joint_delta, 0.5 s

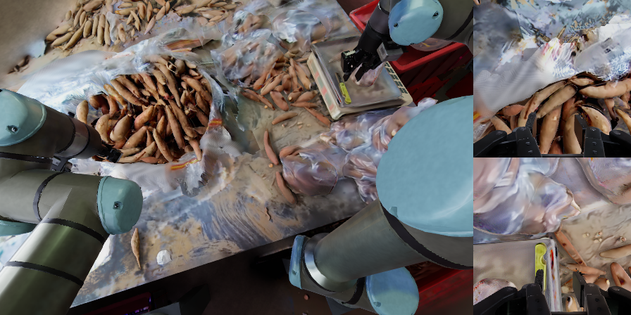R joints 57 -77 92 -105 -91 -23, 550 -494 993, -1 0 -100, 17 99 0, 36. L joints 66 -99 119 -127 -80 22, 506 267 1005, 33 6 -94, 64 72 27, 47. Camera 161 -3 1536, 38 -10 -92, -28 -96 -1

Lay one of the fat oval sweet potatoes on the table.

R500500500500500500501 L522605415446493599501
